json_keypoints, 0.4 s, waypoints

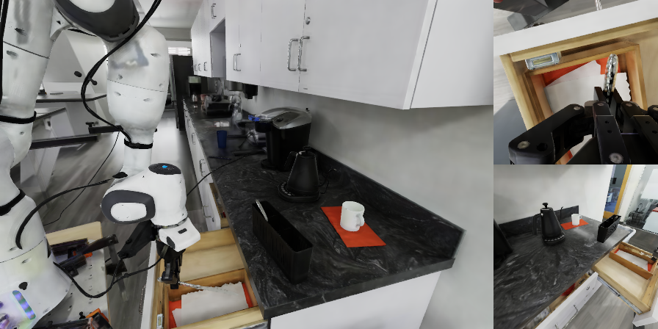R 288 -39 174, -3 0 -100, 50 87 -2, 9. Camera 188 -570 724, 50 79 -36, 85 -53 1
{"arm": {"points": [291.7, -38.8, 293.7, 280.8, -51.6, 174.0, 295.4, -26.4, 173.5]}}

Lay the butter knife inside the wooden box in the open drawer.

{"arm": {"points": [300.4, -35.3, 290.3, 293.1, -43.7, 170.4, 302.8, -25.8, 170.2]}}
